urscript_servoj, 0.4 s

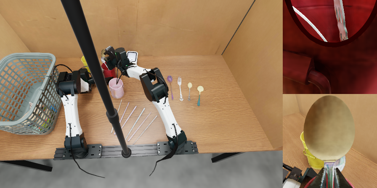R joints 32 138 107 15 -18 -5, 554 151 169, 61 74 -28, 77 -64 0, 9. L joints 5 145 76 52 59 16, 541 156 31, 57 -81 -15, -82 -58 2, 89. Camera -181 -49 852, 55 -3 -84, -4 -100 1
servoj([0.5592, 2.4126, 1.8687, 0.2532, -0.3106, -0.0936]) # right
rq_move(231) # right
servoj([0.0889, 2.5385, 1.3189, 0.9153, 1.0329, 0.2755]) # left
rq_move(13) # left

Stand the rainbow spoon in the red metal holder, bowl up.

servoj([0.5632, 2.4444, 1.8052, 0.3188, -0.3150, -0.0976]) # right
rq_move(255) # right
rq_move(28) # left
